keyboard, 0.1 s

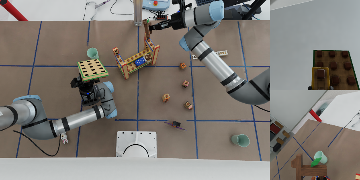R 74 719 511, -84 53 13, 48 61 63, 7. L -235 650 227, 26 -96 10, 91 28 32, 32. Camera 1103, -2 97 24, 100 2 0

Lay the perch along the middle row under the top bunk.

R> a15 r13 s10 i6 q4 j2 x7 L> x32
